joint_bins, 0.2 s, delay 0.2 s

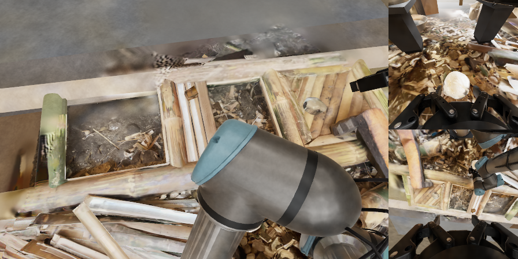R joints 44 -127 111 -95 -71 -40, 372 -272 592, 48 -2 -88, 3 100 -1, 88. L joints 41 -54 122 -130 -109 -32, 273 -35 53, -54 12 -83, 21 98 0, 87. Camera 169 238 1041, 45 -18 -87, -37 -93 0

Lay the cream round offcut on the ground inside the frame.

128 128 128 128 128 128 255 128 129 128 127 128 128 254
